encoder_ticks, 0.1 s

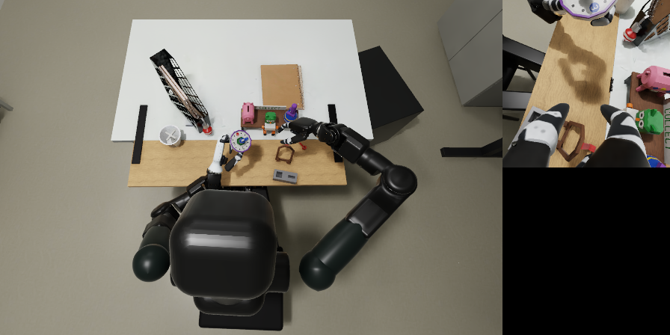R joints -88 -59 90 -1 33 9 21, 468 -139 228, -3 63 -77, 96 23 15, 32, tips 7 45 211, 14 92 203, -3 55 138, -25 64 135, -47 75 136. L joints -30 17 -47 7 12 -15 51, 436 13 235, 16 -80 58, 80 45 40, 37, tips 7 47 189, 16 136 186, 25 88 133, 47 96 126, 69 107 120. Camera 31 -35 1120, 32 0 -95, 4 -100 1
1042,1374,3071,2041,2428,2155,2290,32,7,45,211,14,92,203,-3,55,138,-25,64,135,-47,75,136,1705,2238,1510,2126,2187,1872,2633,37,7,47,189,16,136,186,25,88,133,47,96,126,69,107,120

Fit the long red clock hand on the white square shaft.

1089,1368,3100,2112,2409,2128,2299,41,7,46,211,14,91,203,-3,55,138,-25,64,135,-47,75,135,1705,2238,1508,2121,2186,1874,2629,0,7,46,188,16,136,185,25,88,133,47,96,126,69,107,120
